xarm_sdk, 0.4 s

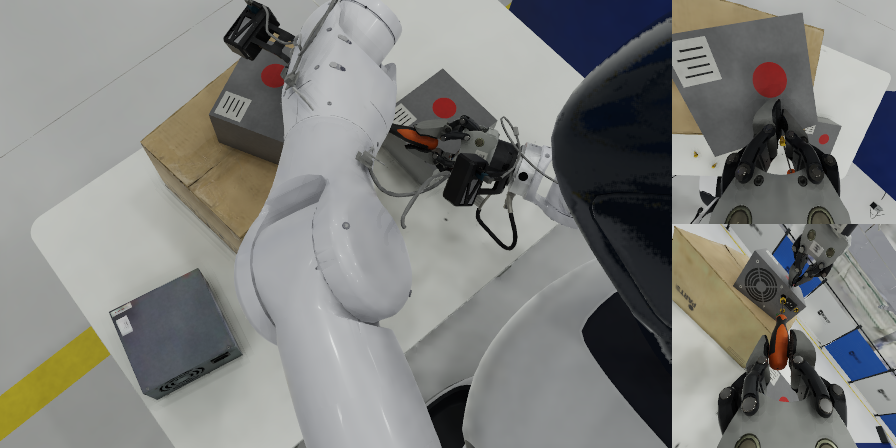R 418 -171 228, 89 45 0, 32 -63 71, 24. L 585 -91 266, 49 -8 -87, 23 -95 22, 0. Camera 145 224 1082, 27 -23 -93, -66 -76 0
right.set_servo_cartesian([417.8, -171.3, 227.9, 90.1, -44.9, 116.7])
right.set_gripper_position(189)
left.set_servo_cartesian([584.7, -91.1, 266.1, 165.8, -26.6, 20.0])
left.set_gripper_position(0)

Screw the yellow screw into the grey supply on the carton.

right.set_servo_cartesian([423.6, -169.9, 226.5, 90.7, -45.0, 116.2])
right.set_gripper_position(0)
left.set_servo_cartesian([585.5, -90.7, 262.3, 165.9, -26.7, 19.8])
